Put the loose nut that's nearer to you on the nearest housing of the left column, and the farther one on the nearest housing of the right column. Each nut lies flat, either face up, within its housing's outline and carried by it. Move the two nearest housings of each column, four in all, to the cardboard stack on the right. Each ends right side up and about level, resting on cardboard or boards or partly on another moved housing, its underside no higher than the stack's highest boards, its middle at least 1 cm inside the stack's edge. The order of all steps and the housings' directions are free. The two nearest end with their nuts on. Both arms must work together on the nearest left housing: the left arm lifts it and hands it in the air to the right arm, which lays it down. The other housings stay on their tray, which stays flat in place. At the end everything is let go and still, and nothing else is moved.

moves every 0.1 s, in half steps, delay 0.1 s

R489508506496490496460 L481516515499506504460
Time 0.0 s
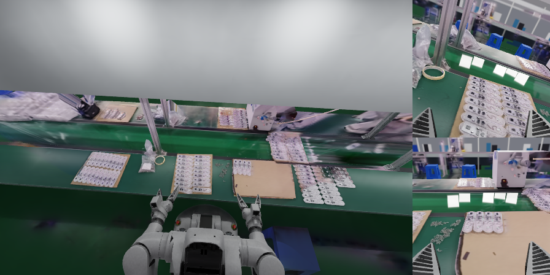C549 R570765362505538592600499495118e540722202 L443766372507537593595470504119e444724209

R476514513493480493460 L460532531497512509460
R472512518491478492460 L459532541497516509460e418564546
R472512518491478492470 L462530544497516509460e402552548
R471512519491476492478 L460534542497516511460
R472512521491476492495 L460534542499516510472
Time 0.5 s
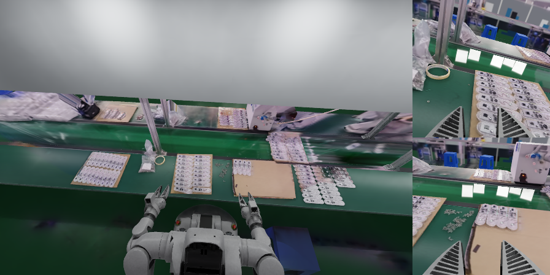C549 R564770364493545589599493511047e550731206 L432775379514541590597478495034e430735218

R472510521491476492500 L459534541499516510488
R471512519493476490500 L456534541499516510500
R474510519493476490500 L457534539497516509500
R475514518490476490500e581540560 L453532541496516510500
R475514521490476490500 L452532542497516511500
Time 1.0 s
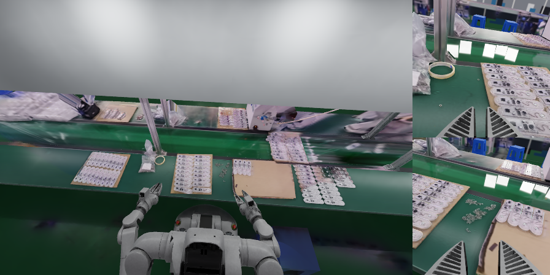C549 R557774368478553582594488533043e566743217 L420785388522545587597486483013e413741230

R476514519491478489500 L453534541497516511500
R478514520493478490500 L449534540497516511500
R475516518491476492500 L447532541497516511500
R475516518490476490500 L447532541499514513500
R475514518491476489500 L449530542499514513500
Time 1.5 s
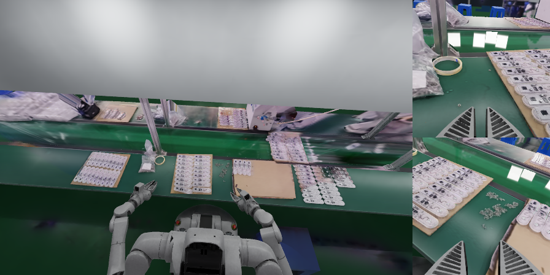C549 R550778372467562571584485552043e584749234 L408794397529550582595494470013e398740244

R474514519490476490500 L450534541497516511500
R475514518491478492500 L447532541497516511500
R472516523491472489500e574478597 L464516529500510508500
R467522524487466488500e583466616 L482502516
R473520532488466483500 L497500506
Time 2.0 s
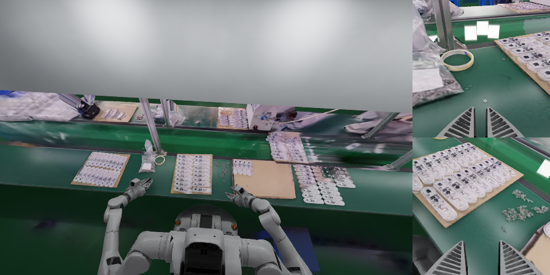C549 R541783375457571555568486572043e600748256 L398802405534554577592500460013e389738257

R473514535488466483500
R476512537488466483500
R480506544491468483500
R476500549494468486500
R476496554495468487500
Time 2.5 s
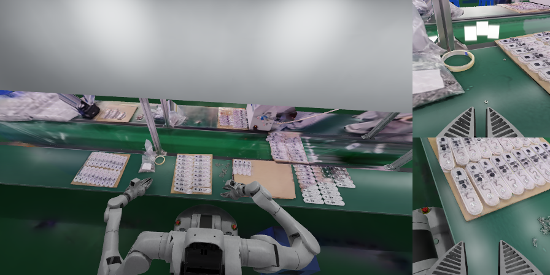C549 R531793377453583528540492591043e611738286 L398802405534553577591501459013e389738258

R476492554495470487500
R476488552497474489500
R477486545498480493500
R478490535498482496500
R481496523497484497500e489474550
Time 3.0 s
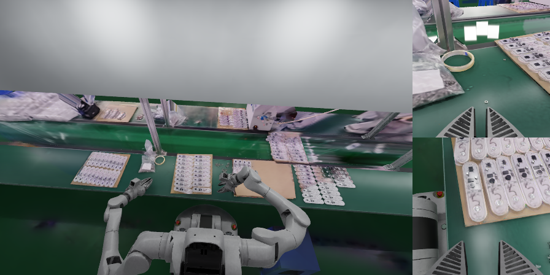C549 R525795384456589511518496598043e608732308 L398802405534553577591501459013e389738258

R484498517497488497500e493472543
R489492523500490497500
R489494517500492497500
R489500512500492497500
R489502509497492497500e494478527
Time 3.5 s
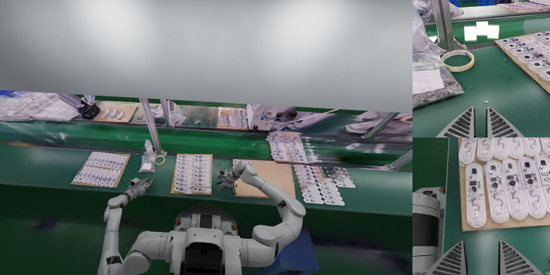C549 R522796387458591504508499600043e606727317 L398802405534553577591501459013e389738258

R490502507497492497500e498474526
R493490519501494499500
R495492511
R496498502
hold
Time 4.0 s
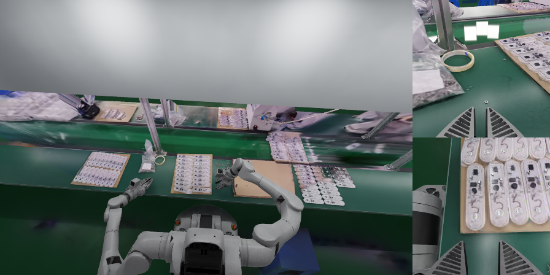C549 R521797388460591501504501600043e604724321 L398802405534553577591501459013e389738258

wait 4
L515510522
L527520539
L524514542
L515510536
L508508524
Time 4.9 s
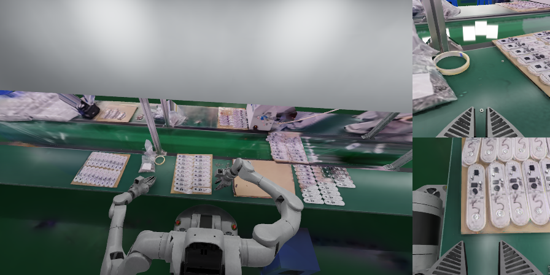C549 R520797388460591501503501600043e604724321 L403805411535553577591501459013e389740263

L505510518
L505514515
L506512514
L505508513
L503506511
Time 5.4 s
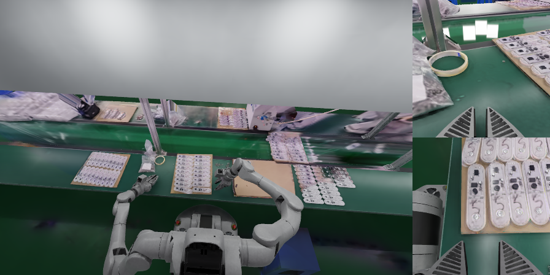C549 R520797388460591501503501600043e604724321 L406808415534554577591501459013e390742267

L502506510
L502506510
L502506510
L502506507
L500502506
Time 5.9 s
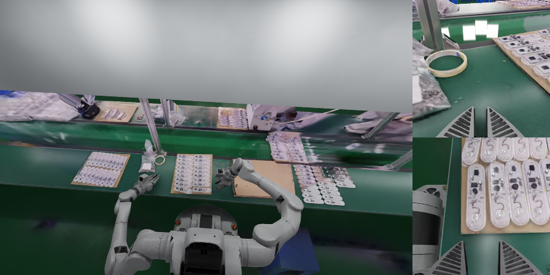C549 R520797388460591501503501600043e604724321 L407810417534554577591501459013e391743269

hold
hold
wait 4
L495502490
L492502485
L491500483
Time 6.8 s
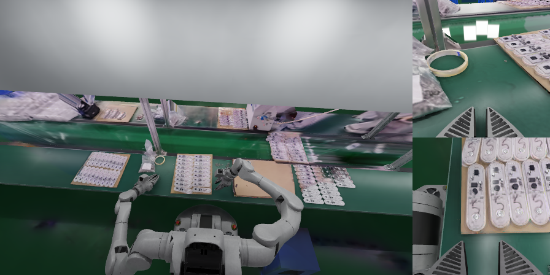C549 R520797388460591501503501600043e604724321 L406810417534554577591501460013e391743269

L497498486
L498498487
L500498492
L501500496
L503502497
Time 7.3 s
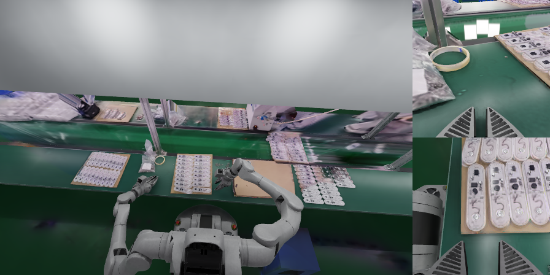C549 R520797388460591501503501600043e604724321 L404811415533554577591501460013e391742267

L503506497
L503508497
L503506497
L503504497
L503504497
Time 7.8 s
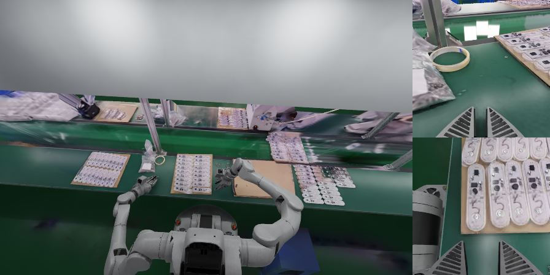C549 R520797388460591501503501600043e604724321 L404811415534553578591501459013e391742267

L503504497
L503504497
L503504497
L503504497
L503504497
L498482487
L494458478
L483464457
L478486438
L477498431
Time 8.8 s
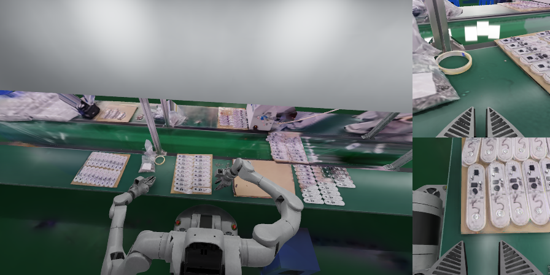C549 R520797388460591501503501600043e604724321 L401805409533553578592502460013e390740261

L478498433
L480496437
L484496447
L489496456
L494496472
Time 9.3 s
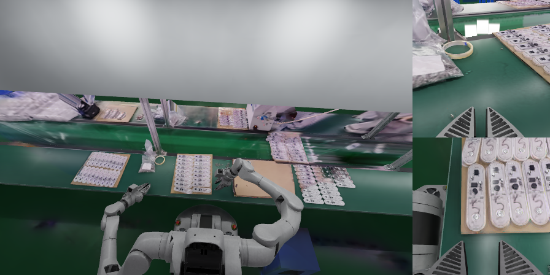C549 R520797388460591501503501600043e604724321 L395805395533554577591501460013e391736250

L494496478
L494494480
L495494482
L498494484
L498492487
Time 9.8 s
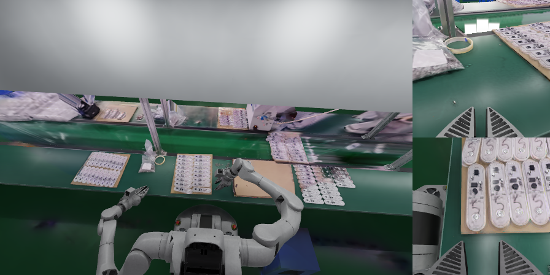C549 R520797388460591501503501600043e604724321 L393805390533554577591501460013e391734246

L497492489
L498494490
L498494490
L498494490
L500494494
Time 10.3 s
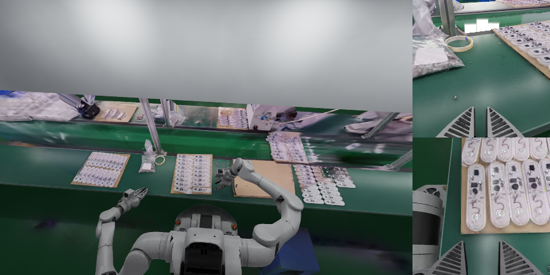C549 R520797388460591501503501600043e604724321 L392804387533554577591501460013e392733244

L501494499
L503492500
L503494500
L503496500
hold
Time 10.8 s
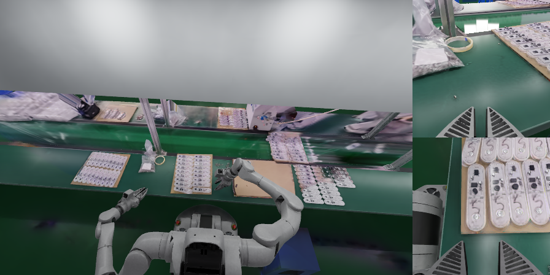C549 R520797388460591501503501600043e604724321 L392804386534554577591501459013e392733243

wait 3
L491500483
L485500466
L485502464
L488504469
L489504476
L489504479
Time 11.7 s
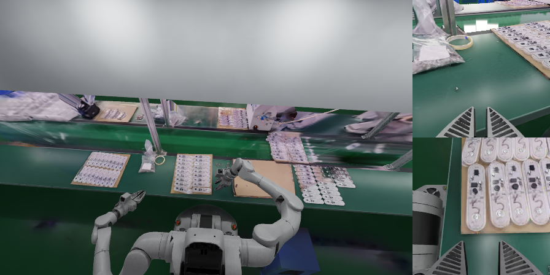C549 R520797388460591501503501600043e604724321 L389803380534553577591501459013e393731239

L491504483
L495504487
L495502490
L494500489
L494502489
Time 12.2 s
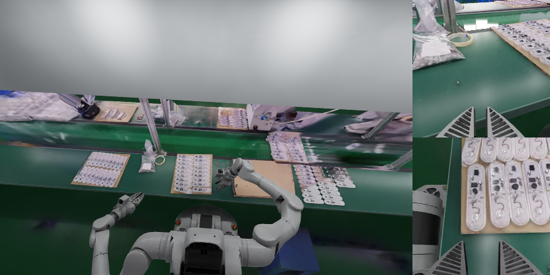C549 R520797388460591501503501600043e604724321 L388803377534553577591501459013e393730237

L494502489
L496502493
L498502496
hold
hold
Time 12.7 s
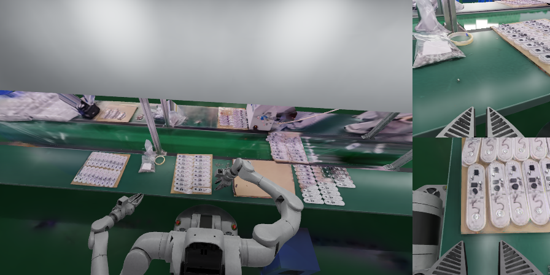C549 R520797388460591501503501600043e604724321 L387803375534553577591501459013e394729236

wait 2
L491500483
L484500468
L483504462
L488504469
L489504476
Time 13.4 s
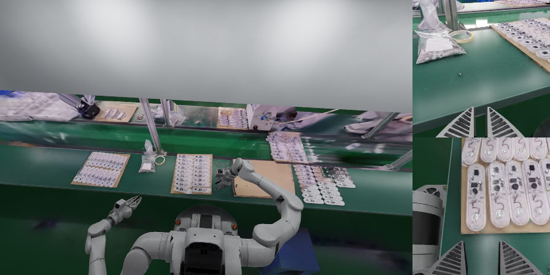C549 R520797388460591501503501600043e604724321 L384803370534553577591501459013e395728233

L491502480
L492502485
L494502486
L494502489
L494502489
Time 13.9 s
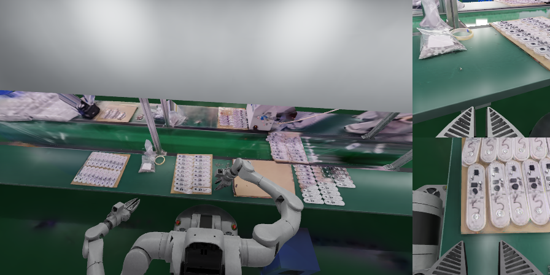C549 R520797388460591501503501600043e604724321 L383803366534553577591501459013e396727231

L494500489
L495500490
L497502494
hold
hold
